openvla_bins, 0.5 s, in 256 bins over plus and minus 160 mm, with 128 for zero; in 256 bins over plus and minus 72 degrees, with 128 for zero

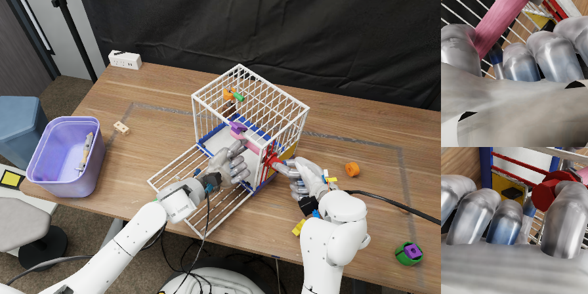R 159 52 836, -82 -15 55, -54 -10 -84, 28, tips -47 -151 218, -50 -200 220, -19 -163 137, 1 -168 131, 22 -172 125. L 76 -11 880, 78 -62 -6, 31 30 91, 21, tips -40 146 213, -42 192 217, -11 152 137, 10 155 132, 31 158 127. Camera 880, 0 -60 -80

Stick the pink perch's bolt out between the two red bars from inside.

127 129 129 128 128 128 123 126 133 129 126 124 129 128 128 128 128 128 128 128 128 128 129 128 128 128 128 128 0 128 128 128 128 128 128 128 128 128 128 128 128 128 128 128
